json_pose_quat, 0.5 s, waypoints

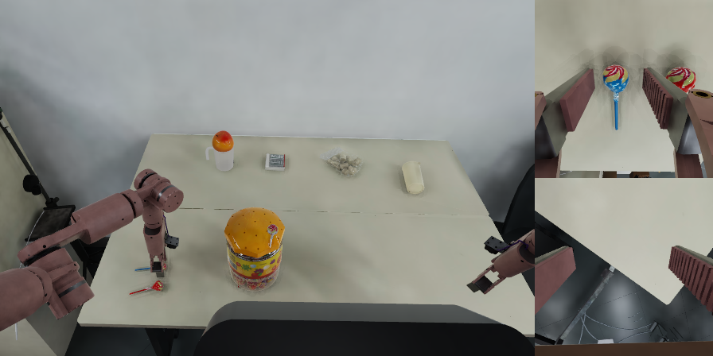R 386 -444 215, 28 1 -96, 61 -78 17, 81. L 521 331 22, -1 7 -100, -100 -9 0, 46. Camera -80 49 935, 73 -1 -68, 1 -100 2
{"right": {"position": [0.386, -0.444, 0.215], "rotation": [0.042, 0.934, 0.330, 0.133], "gripper": 0.081}, "left": {"position": [0.521, 0.331, 0.022], "rotation": [0.021, -0.739, 0.672, 0.026], "gripper": 0.046}}

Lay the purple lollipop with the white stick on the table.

{"right": {"rotation": [0.041, 0.933, 0.331, 0.133]}, "left": {"position": [0.521, 0.331, 0.044], "rotation": [-0.007, -0.738, 0.675, -0.006], "gripper": 0.047}}
